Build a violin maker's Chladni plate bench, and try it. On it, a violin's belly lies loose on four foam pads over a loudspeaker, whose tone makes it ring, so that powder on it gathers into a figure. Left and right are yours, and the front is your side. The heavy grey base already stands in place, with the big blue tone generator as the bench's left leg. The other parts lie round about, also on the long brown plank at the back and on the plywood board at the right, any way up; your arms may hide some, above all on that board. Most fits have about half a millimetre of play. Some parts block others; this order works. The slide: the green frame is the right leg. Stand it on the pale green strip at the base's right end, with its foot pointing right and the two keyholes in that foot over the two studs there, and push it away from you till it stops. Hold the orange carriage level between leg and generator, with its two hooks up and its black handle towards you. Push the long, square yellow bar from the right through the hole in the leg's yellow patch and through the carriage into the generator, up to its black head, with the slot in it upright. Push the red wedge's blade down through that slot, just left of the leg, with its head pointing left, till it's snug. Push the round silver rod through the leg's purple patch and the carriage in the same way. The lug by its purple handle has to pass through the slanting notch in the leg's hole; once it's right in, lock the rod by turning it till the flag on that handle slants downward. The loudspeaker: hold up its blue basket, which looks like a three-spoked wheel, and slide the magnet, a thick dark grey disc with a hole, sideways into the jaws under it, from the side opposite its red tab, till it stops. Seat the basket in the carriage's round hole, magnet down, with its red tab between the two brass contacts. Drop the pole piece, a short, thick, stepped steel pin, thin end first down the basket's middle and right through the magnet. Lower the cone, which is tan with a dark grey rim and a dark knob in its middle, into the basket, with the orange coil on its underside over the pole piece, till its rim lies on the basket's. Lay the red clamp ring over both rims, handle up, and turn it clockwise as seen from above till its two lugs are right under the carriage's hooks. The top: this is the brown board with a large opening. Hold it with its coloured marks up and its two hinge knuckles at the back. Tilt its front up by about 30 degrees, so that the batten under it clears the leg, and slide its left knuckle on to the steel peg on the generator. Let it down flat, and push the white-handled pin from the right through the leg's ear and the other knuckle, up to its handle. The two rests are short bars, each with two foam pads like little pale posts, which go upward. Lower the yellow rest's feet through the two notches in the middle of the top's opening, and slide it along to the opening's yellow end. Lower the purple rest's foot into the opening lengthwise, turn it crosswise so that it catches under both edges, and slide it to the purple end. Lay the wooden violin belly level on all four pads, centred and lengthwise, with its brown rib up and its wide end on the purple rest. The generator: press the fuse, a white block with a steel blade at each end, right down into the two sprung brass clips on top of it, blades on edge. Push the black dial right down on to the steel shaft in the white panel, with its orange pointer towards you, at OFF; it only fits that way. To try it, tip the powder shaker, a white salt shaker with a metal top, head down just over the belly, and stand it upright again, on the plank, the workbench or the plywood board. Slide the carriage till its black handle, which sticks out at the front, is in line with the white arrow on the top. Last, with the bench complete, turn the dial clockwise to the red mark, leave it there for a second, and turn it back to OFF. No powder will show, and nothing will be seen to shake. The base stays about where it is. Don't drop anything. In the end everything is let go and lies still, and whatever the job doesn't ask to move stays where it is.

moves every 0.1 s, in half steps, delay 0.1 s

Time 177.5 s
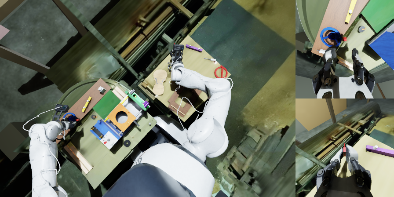C585 R546765373494533594600507503008e589685278 L376744236502599514600499491044e406651162

R453492499493492510493
R451490495494490508493
R436490492488486509493
R423484492489486512493
R451486495494492508493e498502499
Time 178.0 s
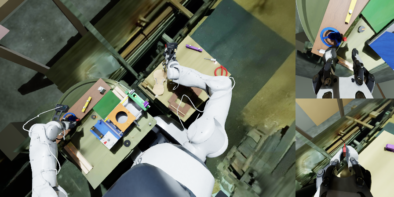C585 R531763372482541589598517512008e588683280 L376744236502599514600499491044e406651162

R452488491492490507493e501502498
R441488485490488507493
R428482485490484510493
R452482494494490508493
R454482490495490506493
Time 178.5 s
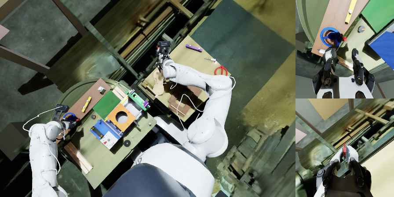C585 R517760369470547583595524521008e588682281 L376744236502599514600499491044e406651162

R442480484492486507493
R429474481490484510493
R454482490495490506493
R455480486496490505493
R443480476491486506493
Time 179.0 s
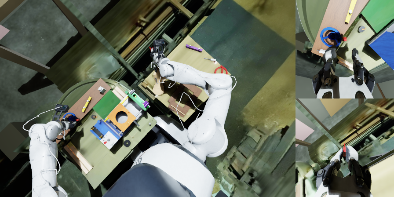C585 R506756365460550577591530528007e587680282 L376744236502599514600499491044e406651162

R429472474491484508493
R457478487496490505493
R456480482495488504493
R445478473491484506493
R433468472492482507493e492506501
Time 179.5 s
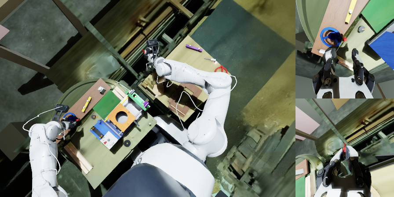C585 R493752359449554567586536536007e585679283 L376744236502599514600499491044e406651162

R458478483496490505493e494508498
R459478479495490506493
R450476470494484505493
R437466464494482505493
R457476477495490504493
